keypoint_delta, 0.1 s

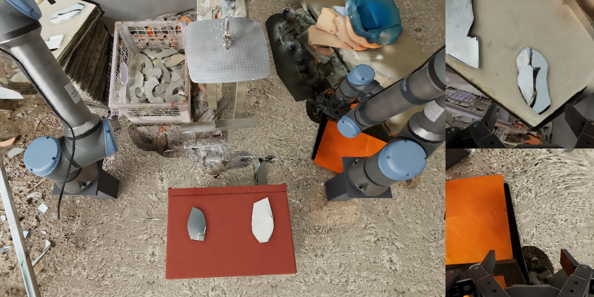R 486 1029 554, 0 100 0, -87 0 49, 87. L -699 774 972, 9 99 10, -41 -5 91, 88. Camera 656, 1 93 36, 100 -1 0

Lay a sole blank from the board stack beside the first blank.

R500500500504500497496500502 L504531521488503489510496500
